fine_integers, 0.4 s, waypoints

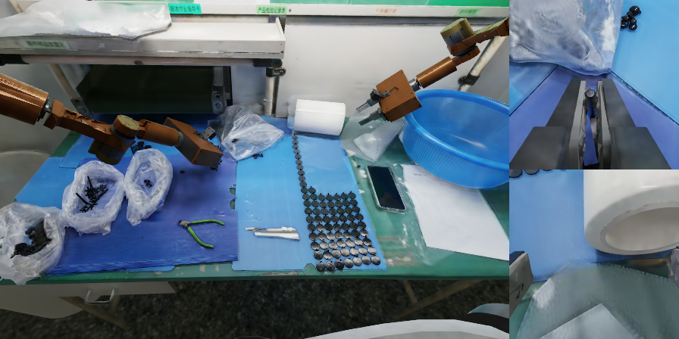R 710 -480 120, 23 62 -75, 94 -34 1, 64. L 655 -3 83, 40 -60 -69, -84 -54 -2, 3. Base. Head -10 48. Camera 119 -9 582, 66 -13 -74, -17 -98 2
71000,-47955,12007,-21348,-14983,-8191,6372,65540,-268,8305,22720,-12537,9825,348,0,0,0,-1764,8355

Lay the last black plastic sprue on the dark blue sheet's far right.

71012,-47957,12008,-21343,-14991,-8187,6376,65948,386,5331,22923,-12308,9801,0,0,0,0,-1751,8353
